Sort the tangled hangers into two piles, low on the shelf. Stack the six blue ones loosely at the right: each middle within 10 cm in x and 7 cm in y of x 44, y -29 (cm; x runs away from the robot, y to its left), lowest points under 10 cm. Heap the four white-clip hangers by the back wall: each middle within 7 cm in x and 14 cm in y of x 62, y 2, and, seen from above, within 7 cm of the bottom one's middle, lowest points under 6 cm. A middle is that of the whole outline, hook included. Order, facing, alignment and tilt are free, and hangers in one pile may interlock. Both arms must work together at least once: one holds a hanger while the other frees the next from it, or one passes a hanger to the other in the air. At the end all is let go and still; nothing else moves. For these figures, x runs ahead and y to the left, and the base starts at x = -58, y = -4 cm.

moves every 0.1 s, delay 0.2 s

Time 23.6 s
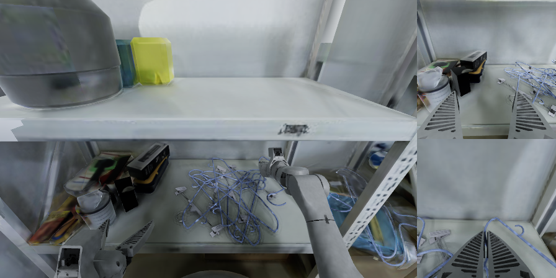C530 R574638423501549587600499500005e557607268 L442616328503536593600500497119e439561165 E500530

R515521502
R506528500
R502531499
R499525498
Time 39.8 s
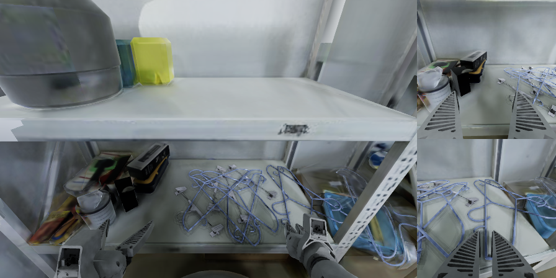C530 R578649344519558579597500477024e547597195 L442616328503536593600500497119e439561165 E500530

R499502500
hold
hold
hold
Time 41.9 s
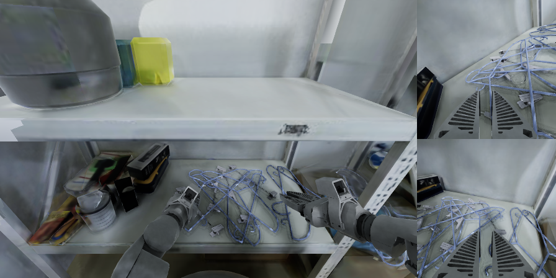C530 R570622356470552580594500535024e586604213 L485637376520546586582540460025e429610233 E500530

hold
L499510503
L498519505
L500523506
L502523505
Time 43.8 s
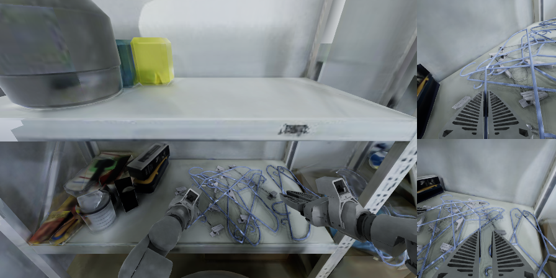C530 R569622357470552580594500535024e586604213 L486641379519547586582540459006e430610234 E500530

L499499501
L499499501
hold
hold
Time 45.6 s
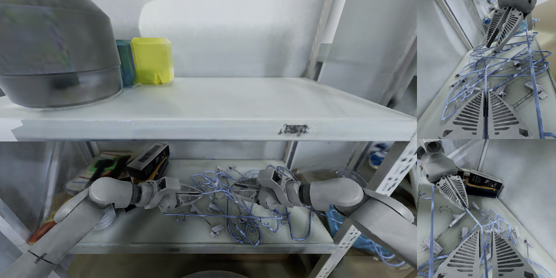C530 R523623369432549554539462584024e609596241 L492633369575551542521542412006e396590251 E500530

R497497504502498499500 L501499499
L501499499
L502499499
R500502500 L501499499
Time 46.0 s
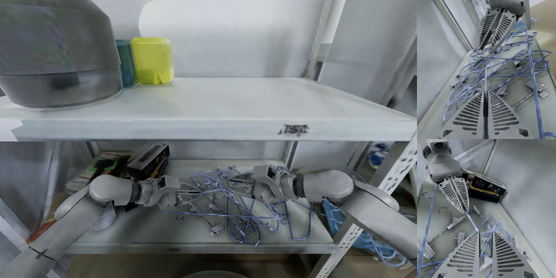C530 R521621371430549553535459584024e609595246 L492633370575551542521542412006e396590252 E500530

R500502499 L501499499
L501499499
L501499499
L501498499
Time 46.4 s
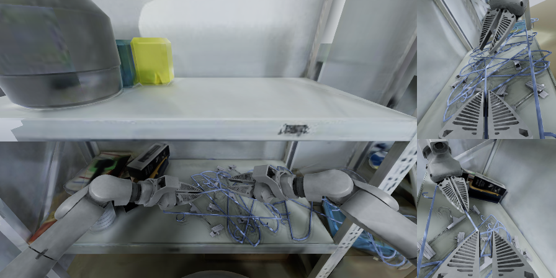C530 R521622371430549553535459584024e609595246 L492633369575551542521542412006e396589252 E500530

L501499500
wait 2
R496510501
R494520503500499500500
R494524506
R496521508
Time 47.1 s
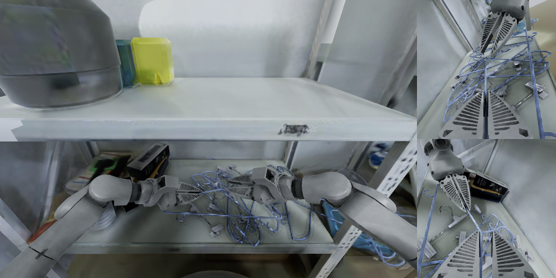C530 R519627370430550551534459585024e608596246 L492632369575551542521542412006e396589252 E500530

R497515506
R498509505
R499503504501500500475
R500500503501500500475
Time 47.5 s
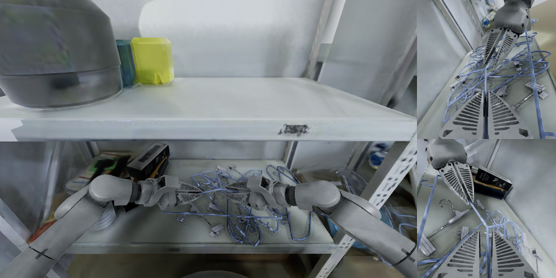C530 R518634372430550551534459585024e606598246 L492632369575550542521542412006e396589252 E500530

R499499502500500501491
R499499501500500501494
R499499501500500500494
R499499501500500500494
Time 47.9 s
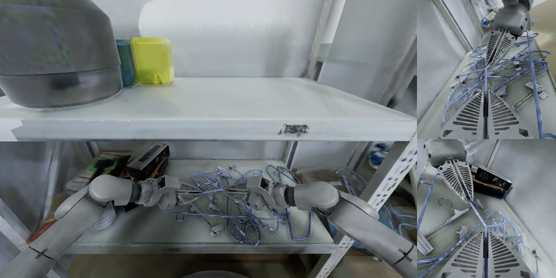C530 R518634372430549552533459585006e606598246 L493632369575551542521542412006e396589252 E500530

hold
hold
L500500500500500500530
L500500500500500500530
L500500499500500500523
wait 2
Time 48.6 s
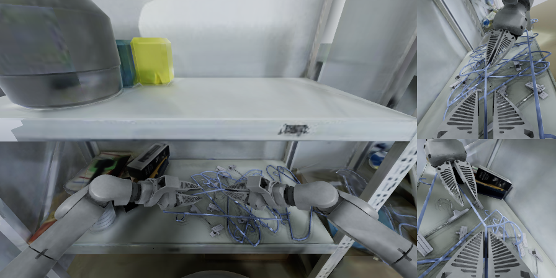C530 R518634372430549552533458585006e606598246 L493632369575550542521542412034e396589252 E500530

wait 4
L499491496
L498483492
L496479487
L495477484
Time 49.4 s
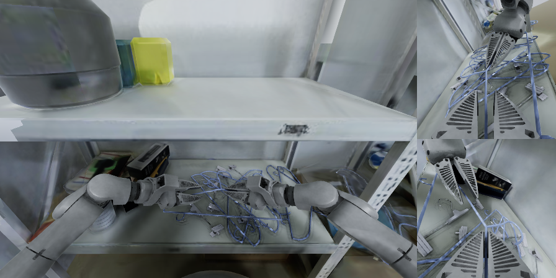C530 R518634373430549552533458585006e606598246 L492628368576550542521543412035e395589250 E500530

L491485483497496499500
L486493483495492498500
L479499479493487497500
L475500476492483496500
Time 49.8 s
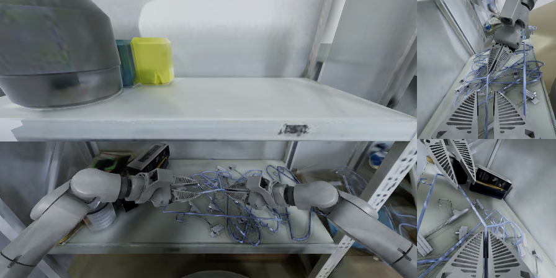C530 R518634373430549552533458585006e606598246 L488620363574550545526541413035e394587243 E500530

L481504478492486496500
L487505482494491497500
L493504491497495498500
L499504496
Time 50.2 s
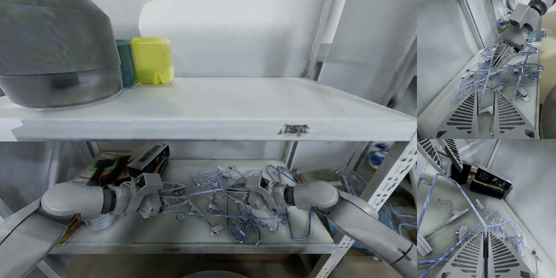C530 R518634373430549552533458585006e606598246 L480619356567550555544533416035e394588230 E500530

L500502499e497497501
Le496496502
L499502500
L498502500
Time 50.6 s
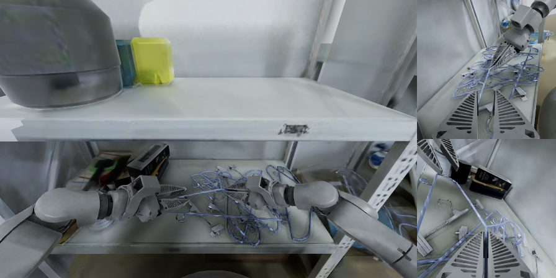C530 R518634373430549552533458585006e606598246 L480619355567550555546531417035e395588227 E500530

L498502500
L499502500
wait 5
R508501501500504500494 L493501496498496499500
R516501502500507500494 L487500491497493498500
R531502502499514501494 L476498480494486495500
R544503503499520501494 L467498473492479493500
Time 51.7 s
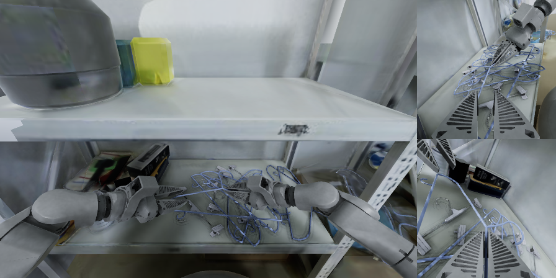C530 R521634374433549555538458583006e606598243 L476619354564550558550529419035e396587221 E500530

R554508501498526500494 L462501465490475491500
R559508500498529500494 L459500461490473489500
R561508500498530501494 L459500463491473489500
R562506501499530501494 L462500465492475489500
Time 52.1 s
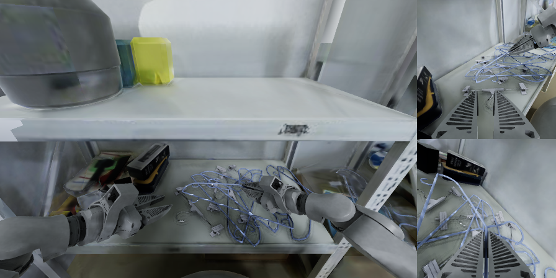C530 R543634377455549575564459565006e602600232 L460617343548551571577515437035e407587202 E500530

R561504502499530500494 L472500475494482491500
R561503502499530500494 L481501483496487494500
R559502502499530501494 L491500492499494497500
R557499504500530501494 L498500497
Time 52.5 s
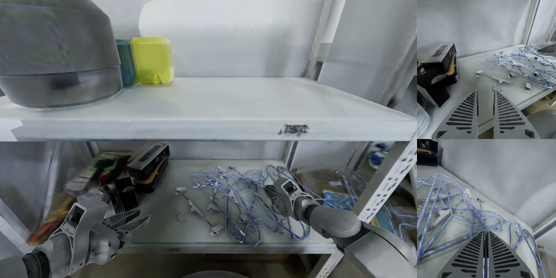C530 R568637378491551586586460533006e590605226 L448617332534553578591501459035e422585186 E500530

R555498505500530501494
R555498506500530501494 Le495497499
R555501505500531501494 Le494496499
R553501505500531501494
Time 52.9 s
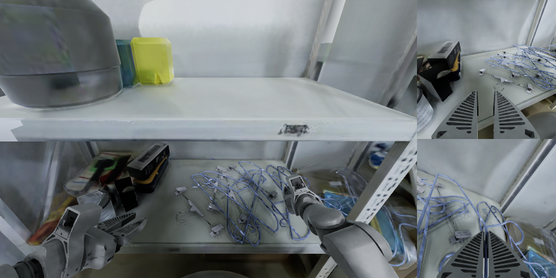C530 R592637379526551582592461495006e571611233 L448617332534552578592499461035e425584183 E500530

R543503505499526501494
R536503505500522501494
R525509503500515500494
R515514503500509500494
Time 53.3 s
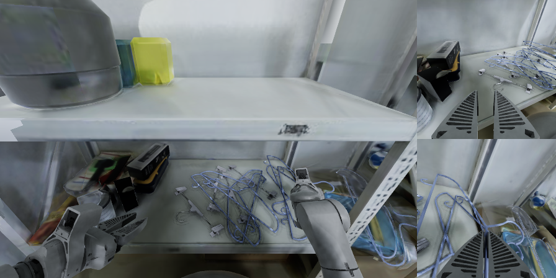C530 R610638380554552566584461462006e553612246 L447617331534552578592499461035e424584183 E500530

R510520501500505500494e487497503
R506523500e491498497
R502521500
R503516497
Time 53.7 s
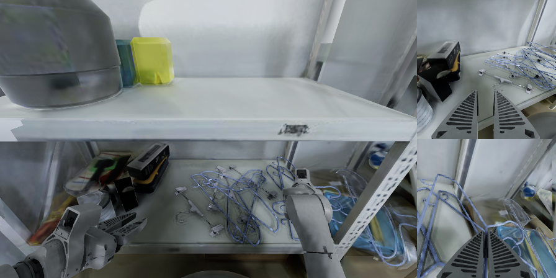C530 R613645382559552562581462455006e547610251 L447617332534552578592500461035e424583183 E500530

R504508497500500499520 Le494496499
R504504497500501499520 Le493496499
R504502498500501500516
R504501498
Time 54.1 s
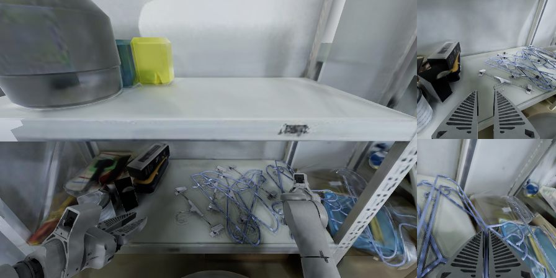C530 R613649381559552562581461455022e546610250 L447617332534552578592499461035e423583183 E500530

R504500499
R502500499
R502500499
R503500499
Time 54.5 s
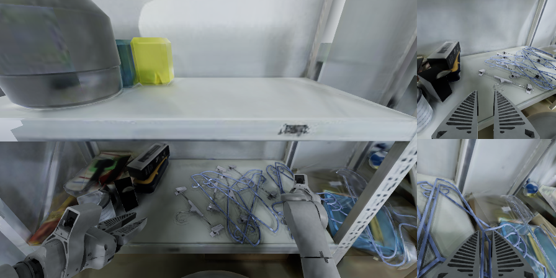C530 R614649381559552561581462455023e546610250 L447617332534552578592500461035e423582182 E500530

R503500499
R503500499
R503500499
R503500499
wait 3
R497490500
R494479500
R487473499502497499500
R484473498503495499500
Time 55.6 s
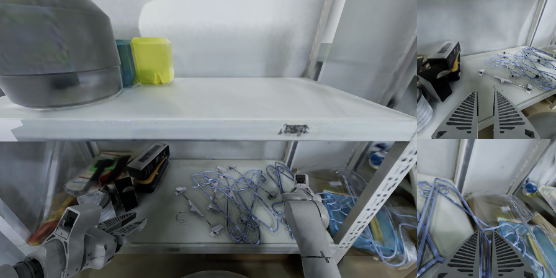C530 R613647380559553561581462455023e546610249 L447617332534552578592500461035e423582182 E500530

R479484492506490500500
R474493489509486500500
R463499484510479503500
R454501482511474506500
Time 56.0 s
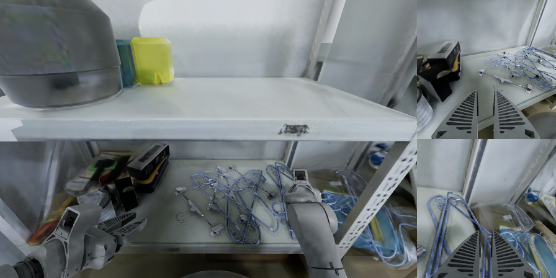C530 R605638380551546573586466462023e551611238 L447617332534552578592500461035e423582182 E500530

R455500478508473508500
R452502477505472509500
R452500478501472510500
R451500479498472511500
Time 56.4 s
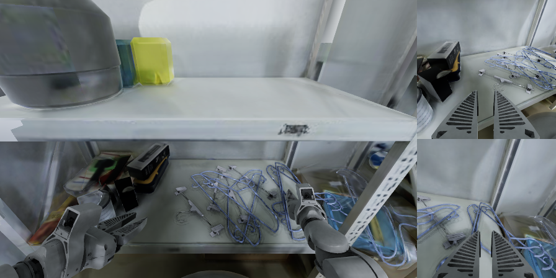C530 R586638373514540591598480494023e564608215 L447617332534552578592500461035e423582182 E500530

R454499481494474510500
R457499483492476508500
R469499488493483505500
R480498494495488502500
